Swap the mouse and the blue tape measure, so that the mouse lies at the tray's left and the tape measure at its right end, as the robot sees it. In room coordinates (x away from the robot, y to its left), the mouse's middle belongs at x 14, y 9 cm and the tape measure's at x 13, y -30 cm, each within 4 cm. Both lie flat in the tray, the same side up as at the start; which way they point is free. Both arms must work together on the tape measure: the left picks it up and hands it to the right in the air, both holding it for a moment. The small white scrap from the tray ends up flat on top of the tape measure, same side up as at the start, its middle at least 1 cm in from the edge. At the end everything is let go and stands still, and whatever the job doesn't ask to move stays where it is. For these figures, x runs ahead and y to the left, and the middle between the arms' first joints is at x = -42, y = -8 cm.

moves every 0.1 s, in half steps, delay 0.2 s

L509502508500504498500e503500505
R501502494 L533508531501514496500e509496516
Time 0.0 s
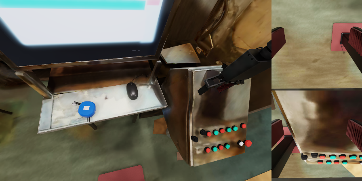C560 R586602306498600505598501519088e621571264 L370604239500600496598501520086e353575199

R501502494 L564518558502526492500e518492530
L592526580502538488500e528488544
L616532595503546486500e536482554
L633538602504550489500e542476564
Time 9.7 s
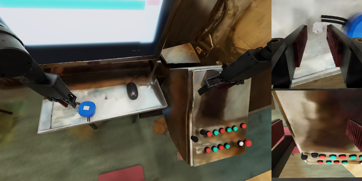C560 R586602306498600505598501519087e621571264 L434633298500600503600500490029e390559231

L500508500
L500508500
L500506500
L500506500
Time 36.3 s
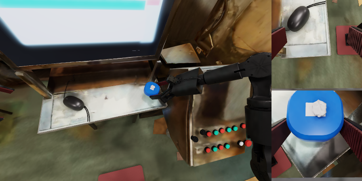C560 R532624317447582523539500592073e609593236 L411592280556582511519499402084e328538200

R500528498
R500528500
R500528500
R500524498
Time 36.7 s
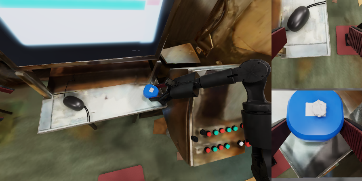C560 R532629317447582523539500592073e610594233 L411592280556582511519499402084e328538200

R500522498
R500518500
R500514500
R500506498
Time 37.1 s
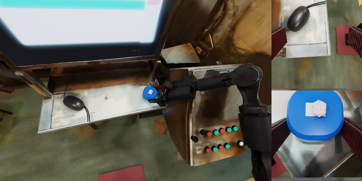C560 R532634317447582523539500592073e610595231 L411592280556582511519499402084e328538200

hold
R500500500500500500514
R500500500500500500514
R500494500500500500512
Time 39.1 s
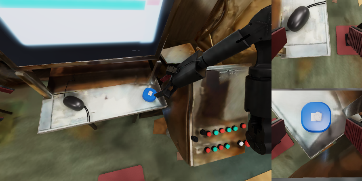C560 R535612315468594514539499592084e602580257 L411592280556582511519499402084e328538200

hold
hold
hold
hold
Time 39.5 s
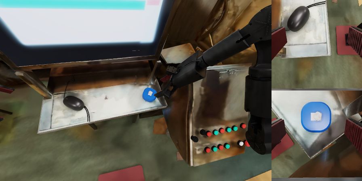C560 R535612315468594514539499592084e602580257 L411592280556582511519499402084e328538200

hold
hold
hold
hold
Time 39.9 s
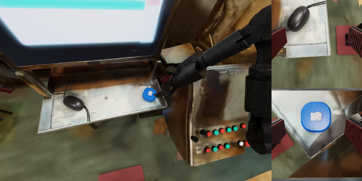C560 R535612315468594514539499592084e602580257 L411592280556582511519499402084e328538200

done
